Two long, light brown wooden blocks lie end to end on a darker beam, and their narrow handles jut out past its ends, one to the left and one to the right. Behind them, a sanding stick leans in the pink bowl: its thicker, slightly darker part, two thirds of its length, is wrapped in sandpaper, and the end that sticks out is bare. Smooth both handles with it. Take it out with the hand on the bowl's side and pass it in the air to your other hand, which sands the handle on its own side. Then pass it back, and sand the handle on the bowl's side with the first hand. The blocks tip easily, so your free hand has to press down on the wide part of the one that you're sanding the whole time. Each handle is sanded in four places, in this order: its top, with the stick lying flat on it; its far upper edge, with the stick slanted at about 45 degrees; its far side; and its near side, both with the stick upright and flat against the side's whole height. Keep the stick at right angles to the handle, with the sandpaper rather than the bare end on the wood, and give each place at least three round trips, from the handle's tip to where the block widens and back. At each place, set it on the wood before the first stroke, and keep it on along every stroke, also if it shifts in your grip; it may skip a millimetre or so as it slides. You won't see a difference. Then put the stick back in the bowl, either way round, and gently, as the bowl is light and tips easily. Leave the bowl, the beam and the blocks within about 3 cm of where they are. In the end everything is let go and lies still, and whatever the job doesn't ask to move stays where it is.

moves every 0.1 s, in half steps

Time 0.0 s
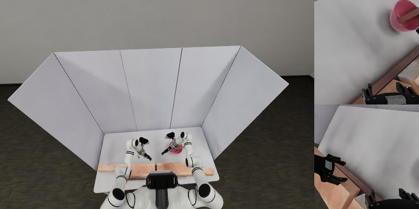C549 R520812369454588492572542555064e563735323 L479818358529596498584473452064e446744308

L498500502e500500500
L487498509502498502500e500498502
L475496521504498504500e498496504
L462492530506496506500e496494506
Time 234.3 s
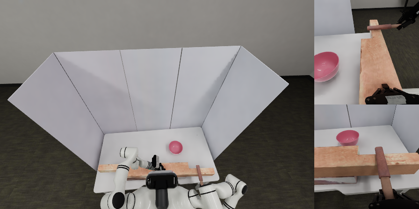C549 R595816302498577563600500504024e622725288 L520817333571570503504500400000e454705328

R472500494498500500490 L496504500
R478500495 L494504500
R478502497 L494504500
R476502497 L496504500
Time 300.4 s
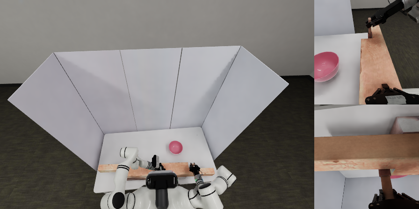C549 R581804342497552585400500497024e614730300 L520817333571570503504500400000e454705328

R490500501 L496504500
R492500502 L494504500
R494500502 L494504500
R496498502 L496504500
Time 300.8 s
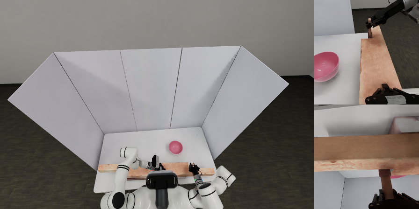C549 R580804342497552585400500497024e614731300 L520817333571570503504500400000e454705328

L496504500
L494504500
L494504500
L496504500
L496504500
L494504500
L494504500
L496504500
L496504500
L494504500
L494504500
L496504500
R512500501 L496504500
R524500499498500500490 L494504500
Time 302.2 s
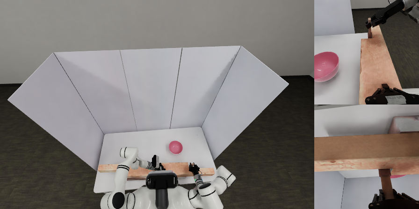C549 R580804342497552585400499497024e614730300 L520817333571570503504500400000e454705328

R532500500 L494504500
R534500502 L496504500
R534500502 L496504500
R534500500498500498490 L494504500
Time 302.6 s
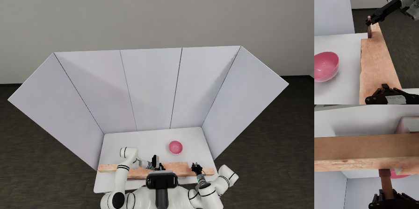C549 R586804343497553585400499497024e617726300 L520817333571570503504500400000e454705328

R532500500 L494504500
R526500499 L496504500
R526500499 L496504500
R528500500 L494504500
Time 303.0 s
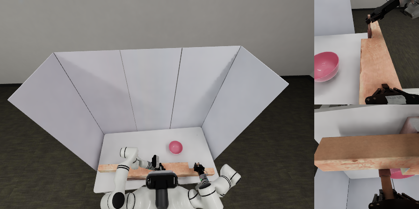C549 R591804343497554584400499497024e618723300 L520817333571570503504500400000e454705328

R534500500 L494504500
R534500500 L496504500
R534500500 L496504500
R534500500 L494504500
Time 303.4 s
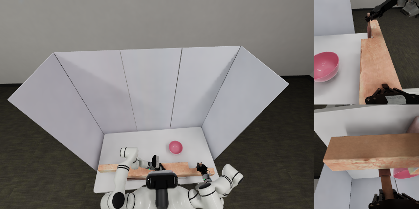C549 R597804343497554584400499497024e620720300 L520817333571570503504500400000e454705328

R534500498498500498490 L494504500
R534500498 L496504500
R524500499 L496504500
R524500499 L494504500
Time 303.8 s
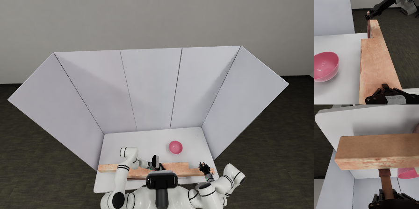C549 R602804343497554584400500497024e621717299 L520817333571570503504500400000e454705328

R526502497 L494504500
R534500498 L496504500
R534500498 L496504500
R534500500 L494504500
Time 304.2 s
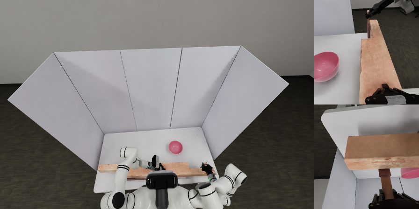C549 R608804343497554584400500497024e622715299 L520817333571570503504500400000e454705328

R532500498498500500490 L494504500
R532500498 L496504500
R534500498 L496504500
R524500497 L494504500
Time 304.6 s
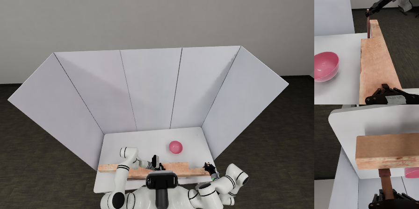C549 R614804343497554584400499497024e623713298 L520817333571570503504500400000e454705328

R524502497 L494504500
R528502498 L496504500
R534500498 L496504500
R534500498498500498490 L494504500
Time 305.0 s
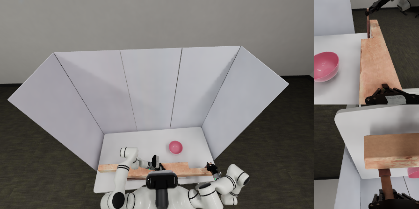C549 R619804344497555584400499497024e624712297 L520817333571570503504500400000e454705328

R534500498 L494504500
R534500498 L496504500
R532500496 L496504500
R532502496 L494504500
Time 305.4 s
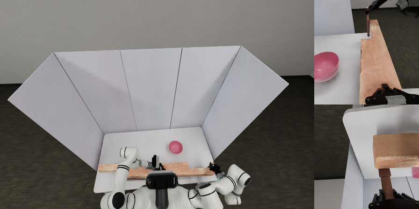C549 R624804344497555584400499497024e624711297 L520817333571570503504500400000e454705328

R524502497 L494504500
R500500498496498498490 L496504500
R480502501 L496504500
R484502501496500500490 L494504500
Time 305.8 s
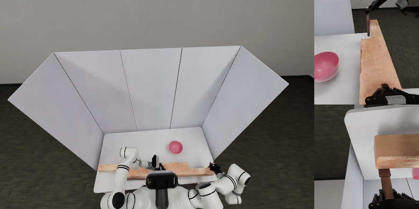C549 R624805344497556583400500496024e624710297 L520817333571570503504500400000e454705328

R484500499e502492500 L494504500
R480498499 L496504500
R476500495 L496504500
R476502497 L494504500
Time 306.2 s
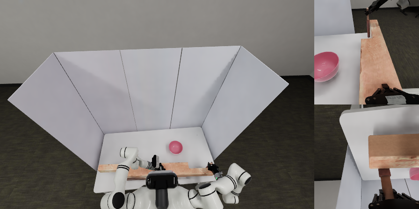C549 R620804344498557582400501497024e624709298 L520817333571570503504500400000e454705328

R470502498 L494504500
R470500498 L496504500
R472500498 L496504500
R478500499498500502490 L494504500
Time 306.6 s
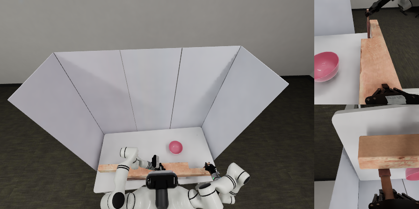C549 R614804344497557582400500497024e624710299 L520817333571570503504500400000e454705328

R476500499 L494504500
R476500499 L496504500
R472502498 L496504500
R470502498 L494504500
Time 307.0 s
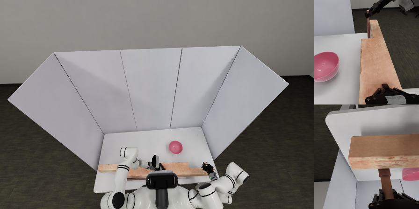C549 R608804344497558582400500496024e623711300 L520817333571570503504500400000e454705328

R470502498 L494504500
R472500498 L496504500
R470500498498500500490 L496504500
R476500499 L494504500
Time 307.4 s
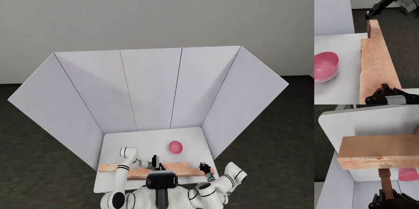C549 R602804343497558581400500496024e622713301 L520817333571570503504500400000e454705328

R476502499 L494504500
R474502499 L496504500
R470502498 L496504500
R470500496 L494504500
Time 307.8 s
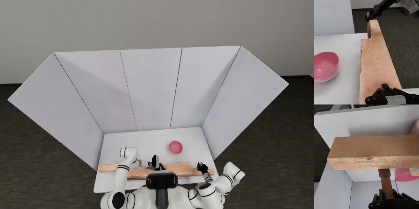C549 R598804343497558581400500496024e621715301 L520817333571570503504500400000e454705328

R470500496 L494504500
R470502498 L496504500
R470502498 L496504500
R476502499 L494504500
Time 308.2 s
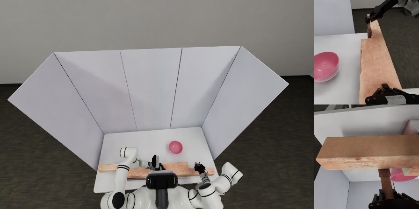C549 R591804343497558581400500496024e619719302 L520817333571570503504500400000e454705328

R476502497498502502490 L494504500
R474500499 L496504500
R468500498 L496504500
R470502496 L494504500
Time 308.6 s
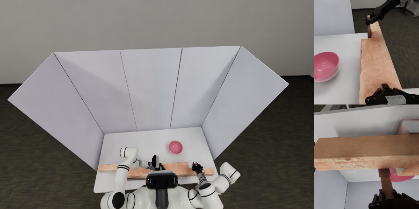C549 R587804343498559581400500497024e618721303 L520817333571570503504500400000e454705328

R470502496 L494504500
R470502496 L496504500
R468502496 L496504500
R474502497 L494504500
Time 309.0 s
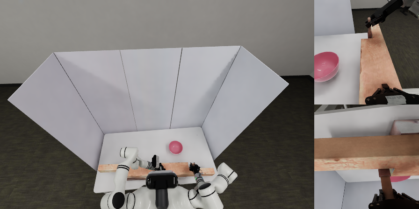C549 R580804342498559581400500497024e615725303 L520817333571570503504500400000e454705328

R498502498498500500490 L494504500
R520500497 L496504500
R520500497e516480493 L496504500
R524502499e517480491 L494504500
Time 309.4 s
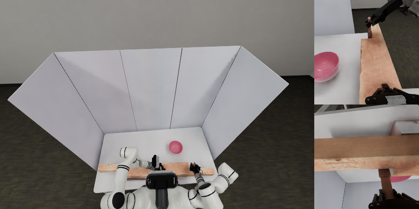C549 R582804342497559581400500497024e616724303 L520817333571570503504500400000e454705328

R530502498 L494504500
R536500500498500498490 L496504500
R534500500 L496504500
R534500500 L494504500
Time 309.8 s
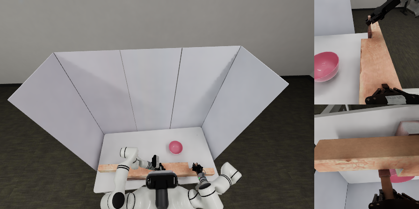C549 R587805342497560580400499497024e619720302 L520817333571570503504500400000e454705328

R534500500 L494504500
R534500500 L496504500
R528500500 L496504500
R528500500 L494504500
